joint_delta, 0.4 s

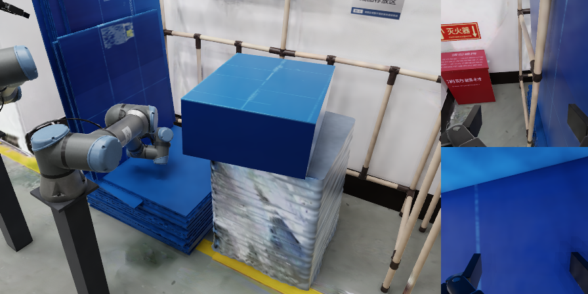R joints -64 -193 -42 23 129 158, 764 104 380, 31 86 -41, -94 35 0, 87. L joints -13 -30 -127 -91 36 66, 369 368 1079, 84 3 -54, 1 -100 -3, 87. Camera -507 -1305 1463, 70 48 -54, 57 -82 1

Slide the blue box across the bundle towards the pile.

R479632261591479445499
